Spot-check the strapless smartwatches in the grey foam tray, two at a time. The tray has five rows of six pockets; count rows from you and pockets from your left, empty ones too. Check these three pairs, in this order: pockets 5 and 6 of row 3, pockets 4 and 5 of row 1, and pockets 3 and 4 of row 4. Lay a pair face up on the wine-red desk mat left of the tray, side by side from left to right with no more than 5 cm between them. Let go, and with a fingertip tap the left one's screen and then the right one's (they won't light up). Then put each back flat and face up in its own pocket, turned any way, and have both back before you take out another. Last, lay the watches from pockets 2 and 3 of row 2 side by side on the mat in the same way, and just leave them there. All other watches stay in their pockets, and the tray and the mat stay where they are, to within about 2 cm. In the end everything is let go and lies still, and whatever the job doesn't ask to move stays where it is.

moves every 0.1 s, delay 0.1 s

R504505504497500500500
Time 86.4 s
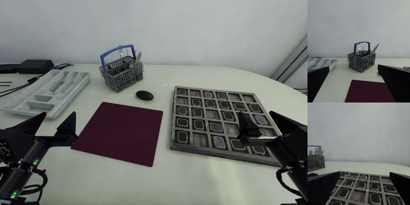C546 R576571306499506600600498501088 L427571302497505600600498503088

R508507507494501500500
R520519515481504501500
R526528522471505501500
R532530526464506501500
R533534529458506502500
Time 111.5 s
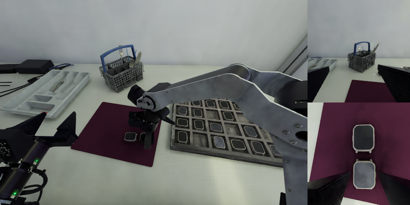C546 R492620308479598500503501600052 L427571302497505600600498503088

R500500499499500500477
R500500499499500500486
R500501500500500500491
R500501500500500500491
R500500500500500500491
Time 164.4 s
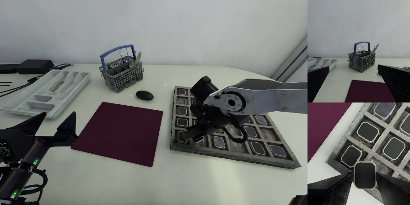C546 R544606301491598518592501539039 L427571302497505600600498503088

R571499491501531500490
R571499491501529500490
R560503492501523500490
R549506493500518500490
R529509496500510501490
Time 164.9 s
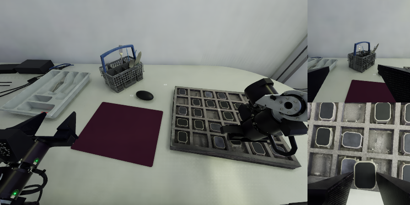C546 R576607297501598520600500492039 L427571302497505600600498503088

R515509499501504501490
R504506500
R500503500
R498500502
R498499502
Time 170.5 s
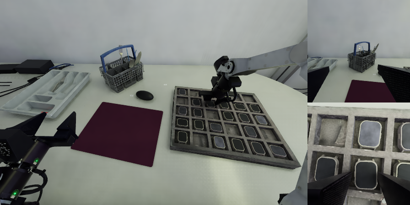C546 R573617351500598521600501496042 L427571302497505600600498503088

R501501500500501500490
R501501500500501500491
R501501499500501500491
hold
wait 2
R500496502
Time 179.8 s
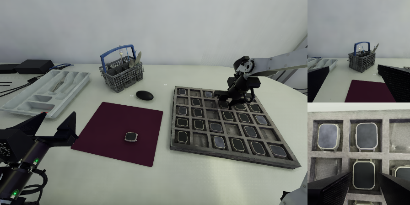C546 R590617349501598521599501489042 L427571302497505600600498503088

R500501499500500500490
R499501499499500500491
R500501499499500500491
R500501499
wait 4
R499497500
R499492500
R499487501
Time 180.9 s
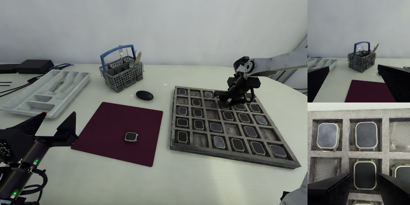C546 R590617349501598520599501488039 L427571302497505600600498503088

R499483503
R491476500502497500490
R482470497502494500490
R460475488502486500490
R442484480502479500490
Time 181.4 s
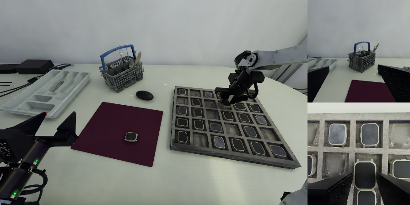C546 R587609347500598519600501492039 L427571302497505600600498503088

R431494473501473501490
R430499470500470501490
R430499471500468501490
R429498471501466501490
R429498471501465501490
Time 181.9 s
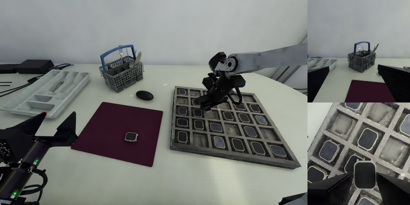C546 R557607335492598517592501539039 L427571302497505600600498503088

R430498471500464501490
R430498471500464501490
R430498472500465501490
R429498472500466502490
R429499472500467502490
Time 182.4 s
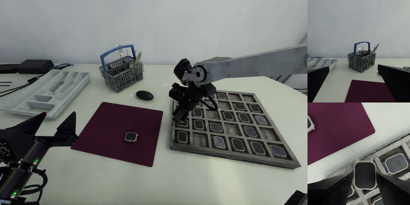C546 R525606322483598511554500584039 L427571302497505600600498503088

R431505473500470501490
R432509474500472501490
R447520479499478501490
R461528484499483500490
R480528492499490500490
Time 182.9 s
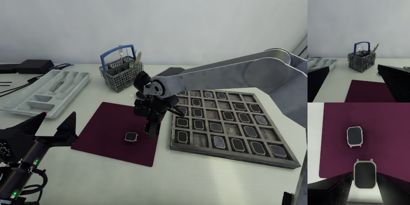C546 R497611310480598501512501599039 L427571302497505600600498503088

R489524496499495501490
R495517498
R497513498
R499510498
R499507497
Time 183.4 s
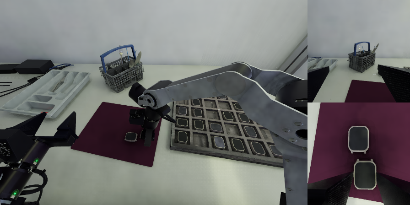C546 R493620310479598500506501600039 L427571302497505600600498503088

R499504497
R498501498
R498501498
R498501498
R498501498
R498501498
R498501499
R499501498
R499501498
R499501499
R499501499
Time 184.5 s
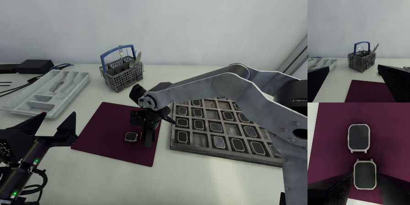C546 R493621310479598500505501600039 L427571302497505600600498503088

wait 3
R499500499500499499515
R499500499500499499515
R501491500500500499510
R502480503
R497476502
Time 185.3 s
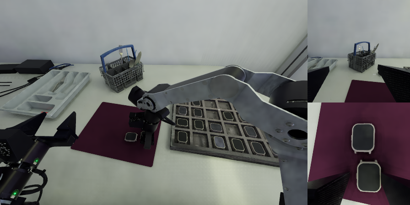C546 R493622308480598497504503600052 L427571302497505600600498503088

R490474501
R476479495
R465484489
R462490488
R468497489
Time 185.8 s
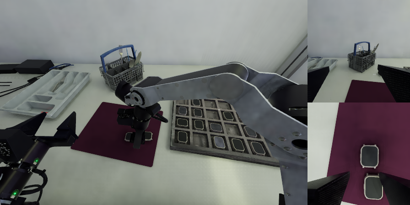C546 R483613304478598498503503600052 L427571302497505600600498503088

R481500496
R491499500
R499498503
R502496505
R502496504
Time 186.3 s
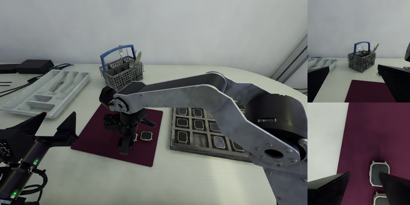C546 R475614301478598498502503600052 L427571302497505600600498503088

R502496504
R502496504
R502496504
R501496503
R501497503
R501498502
hold
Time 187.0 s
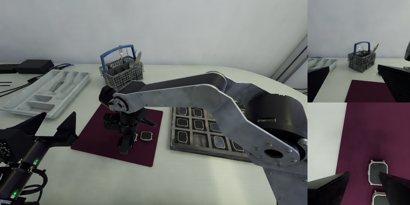C546 R476614301479598499503502600052 L427571302497505600600498503088

hold
R501505502
R501510503
R502513502
R502515501
R503517499
R503518499
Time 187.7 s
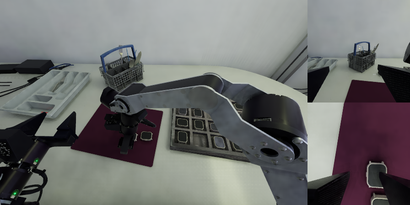C546 R475617302478598500504501600052 L427571302497505600600498503088

R503514500
R503509500
R504499500
R506489500
R519486501
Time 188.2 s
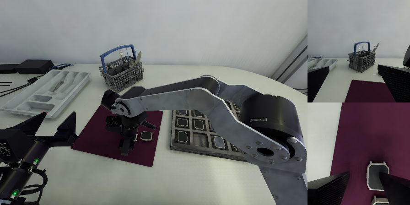C546 R476618302479598499504501600052 L427571302497505600600498503088

R532486502
R539494503
R540503502
R527510499
R515513497
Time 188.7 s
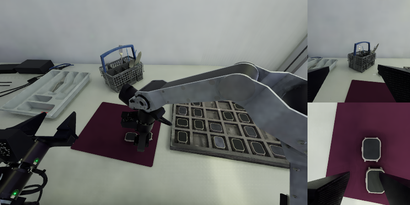C546 R490615304480598500505501600052 L427571302497505600600498503088

R504515497
R501516497
R501512498
R502509497
R502499497
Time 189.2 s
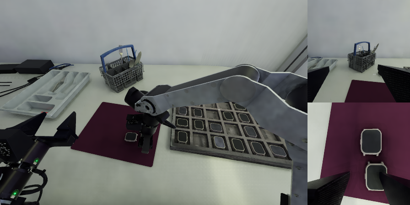C546 R491619304479598501505500600052 L427571302497505600600498503088

R502489497
R502483505
R502481514
R500485520
R500493517
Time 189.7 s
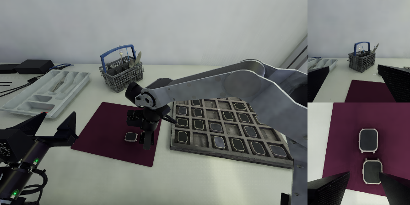C546 R493614307480598499505502600052 L427571302497505600600498503088

R500499508
R500502502
R500502499
hold
hold
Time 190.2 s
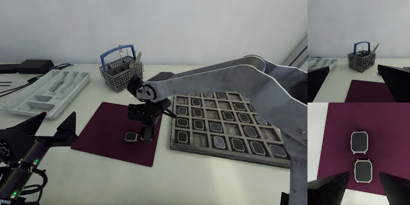C546 R493613310479598500505501600052 L427571302497505600600498503088

hold
hold
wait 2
R501507499
R501514498
R502518497
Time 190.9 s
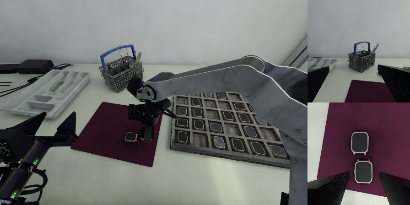C546 R493614310479598500505501600052 L427571302497505600600498503088

R503519496
R503516497
R502513498
R501508499
R501505499
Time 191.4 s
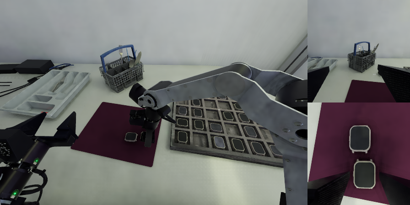C546 R493620309479598499505502600052 L427571302497505600600498503088

R500501500500500500476
R500499500500500500476
R500500500500500500487
R500500500501500500491
R500500500500500500491
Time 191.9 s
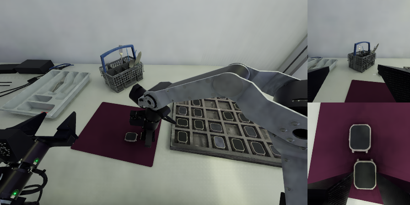C546 R493621309479598499504502600039 L427571302497505600600498503088

R500500499500500500491
R500494500
R500488500
R503475501500502500490
R503463503501504501490
R522461514502512502490
R540465521502519502490
R560479527501526500490
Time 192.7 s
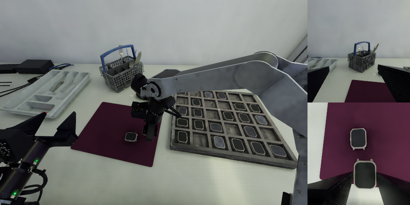C546 R498609311479598501513502599039 L427571302497505600600498503088

R568492526501530499490
R571499525500533499490
R570500525500534499490
R569499526501536499490
R568498526501537500490
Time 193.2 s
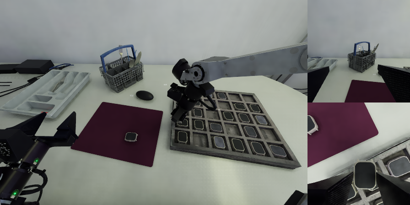C546 R530606324483598511562502578039 L427571302497505600600498503088

R569499526501536500490
R569499527501536499490
R569499527500536499490
R568499527500534499490
R567500528501531499490
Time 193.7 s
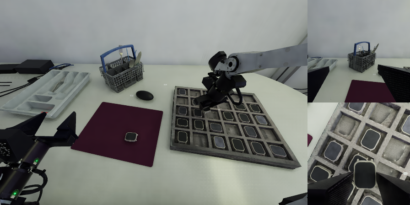C546 R561605336493598519596502527039 L427571302497505600600498503088

R566502528500529499490
R557505524500522500490
R548508521500517500490
R529511513500510500490
R515512507500504499490
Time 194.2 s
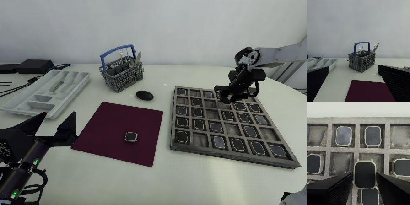C546 R588608347501598521599502489039 L427571302497505600600498503088

R505507503
R502502502
hold
hold
hold
hold
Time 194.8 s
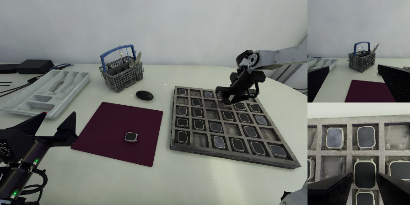C546 R590610348501598520599501487039 L427571302497505600600498503088

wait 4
R500504500
R500508499
R500512498
R500515496
R500516496
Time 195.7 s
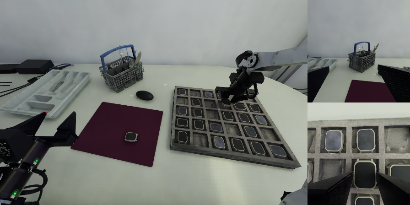C546 R590612349502597522599501487039 L427571302497505600600498503088

R500515496
R500512497
R500509497
R500506497
R500504497
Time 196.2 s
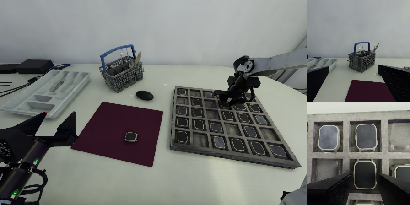C546 R590616349502598522599501487039 L427571302497505600600498503088

R500503497
R500502497
R500502497
R500502497
R500502497
R500501498
R500501498
R500501498
hold
R500500499500501500514
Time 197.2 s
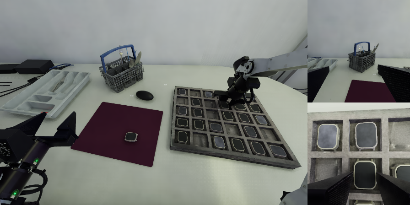C546 R590617349502598522599501487039 L427571302497505600600498503088

R500500500500501500507
R500493500
R500486501
R489477498501497500500
R477469497502494500500
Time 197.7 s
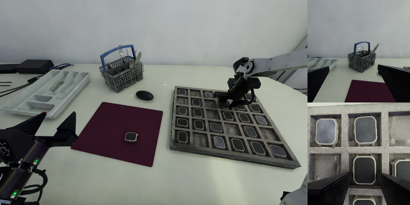C546 R590616347502598518599501486045 L427571302497505600600498503088

R452473489502485500507
R434483482502478500507
R424493475501473501505
R423497473500470501500
R423498473500468501500
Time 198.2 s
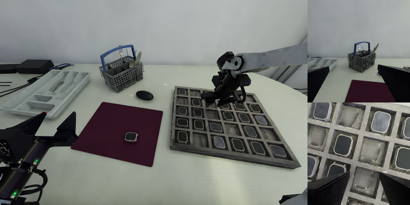C546 R566608339496598519599501516052 L427571302497505600600498503088

R422497474501467501500
R422497474501466501500
R422498474501465502500
R422498474500465502500
R422497475500465501500
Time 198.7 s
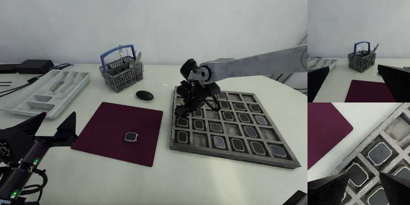C546 R532608326486598514575501566052 L427571302497505600600498503088

R421497475500466501500
R420498475500467502500
R420499475500470502500
R421500474500472501500
R430505477500477501500
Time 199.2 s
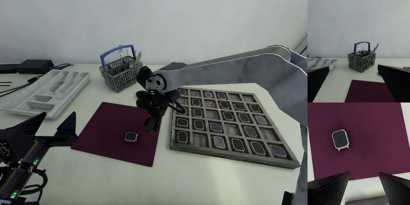C546 R497608315481598505530501595052 L427571302497505600600498503088

R439509481500482502500
R462512488500489501500
R478513493500493501500
R490507497500496501500
R493502499
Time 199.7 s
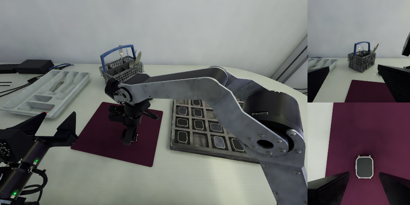C546 R479613308481598500508501600052 L427571302497505600600498503088

R494498500
R494497500
R494497499
R495497499
R496497499
R497498499
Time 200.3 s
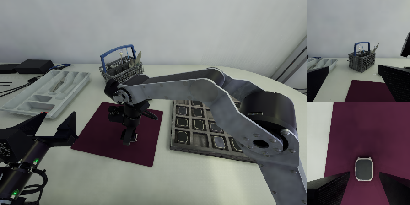C546 R478613308480598500507501600052 L427571302497505600600498503088

R498499499
hold
hold
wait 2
R501507500
R501514501
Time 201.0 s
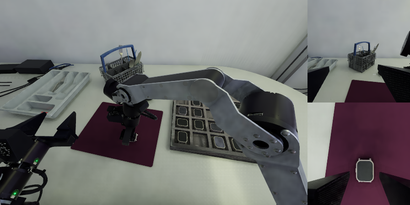C546 R477613308479598501507501600052 L427571302497505600600498503088

R502519500
R504520500
R504516500
R503513500
R502508500
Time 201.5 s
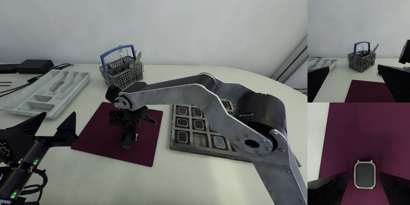C546 R476619308479598501506501600052 L427571302497505600600498503088

R503506500
R502502501499501500476
R502500501499501500476
R502500502500501499486
R502500502500501499491
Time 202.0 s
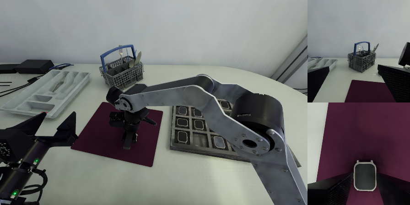C546 R476621308478598500506501600039 L427571302497505600600498503088

R502501502500501499491
R502501502500501500491
R502500502
R502500502
R502500502
R502500502
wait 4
R500495499
R500489499
R502475501500501499490
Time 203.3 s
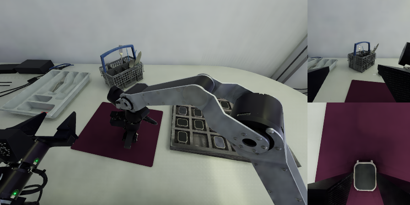C546 R477621308479598500507502600039 L427571302497505600600498503088

R503462503501503500490
R519458515502511503490
R538462524502519503490
R559478531501526501490
R566490531501529500490
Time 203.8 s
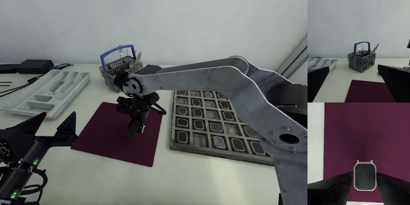C546 R488607313480598503524502597039 L427571302497505600600498503088

R568497529500532500490
R568498528500533500490
R567497529501535500490
R566497530501536500490
R566497530501535501490
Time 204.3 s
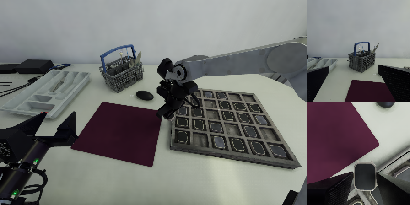C546 R520606327486598513573501568039 L427571302497505600600498503088

R566497530501535501490
R566497531501534500490
R566498531501533500490
R565498532501530500490
R564499532501528500490
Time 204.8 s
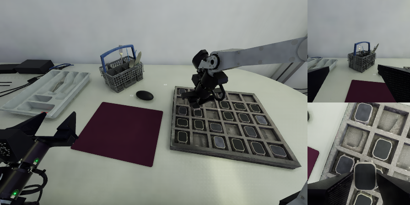C546 R551606341496598520599501515039 L427571302497505600600498503088

R555503528501522500490
R546507524501516500490
R527509516500509500490
R514510510501504500490
R504506506
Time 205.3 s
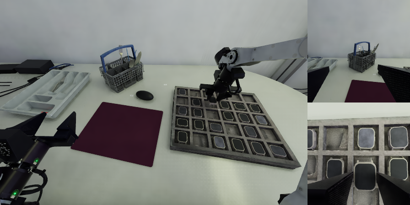C546 R572609351502598520599501486039 L427571302497505600600498503088

R500501504
hold
R500499502
R500499502
R500499502
R500499502
hold
R500504500
R500508499
R500511498
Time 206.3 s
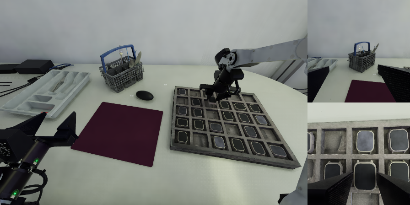C546 R573610352502598522599501486039 L427571302497505600600498503088

R501514497
R500514498
R500513498
R500510498
R500508498
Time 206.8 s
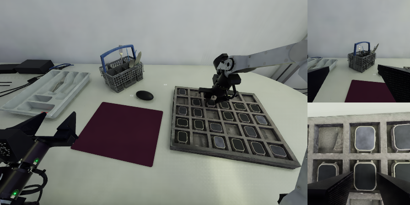C546 R573615352502598522599501486039 L427571302497505600600498503088

R500505499
R500503499
hold
hold
R500500499499501500514
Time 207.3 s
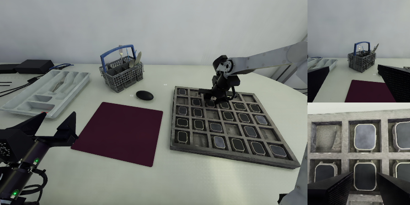C546 R573617352502598522599501486039 L427571302497505600600498503088

R500500499499501500507
R500495499
R500490499
R496479495
R491471490
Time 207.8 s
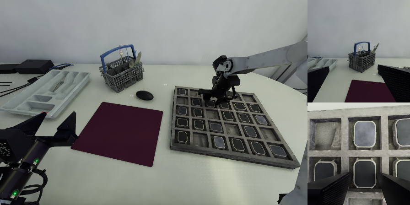C546 R573616351502598519599501485046 L427571302497505600600498503088

R477473474
R464481458
R457492445
R458497442
R465499451
